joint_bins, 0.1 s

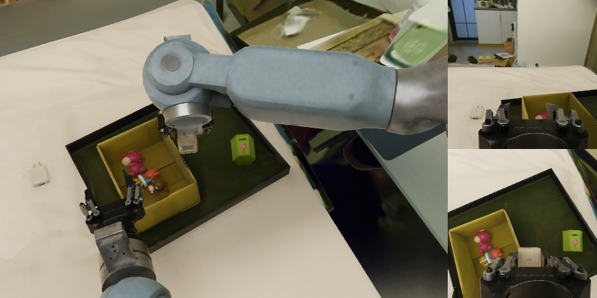R joints -152 -77 117 66 154 -17 77, 660 -35 184, 34 -9 -94, -28 -96 -1, 35. L joints 37 -59 12 -102 -51 20 -43, 636 127 173, 93 -7 -35, -6 -100 2, 59. Camera 186 104 892, 49 -22 -84, -41 -91 0

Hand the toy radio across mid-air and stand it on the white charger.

128 128 128 129 128 127 127 0 128 126 129 128 128 128 127 147
